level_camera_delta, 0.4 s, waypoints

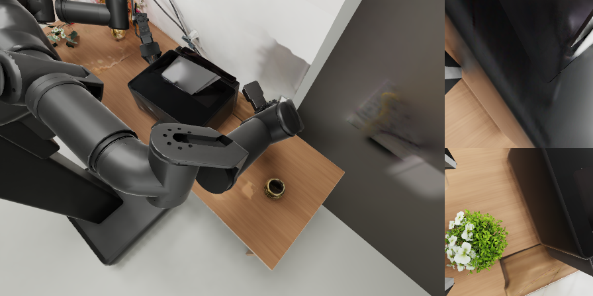R 128 688 389, -18 92 34, 87 0 49, 106. L -261 784 739, 18 81 -55, -95 0 -32, 0. Camera 863, 4 90 43, 100 -4 0

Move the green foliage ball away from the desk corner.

R527502501495500497501 L504499494499500499500
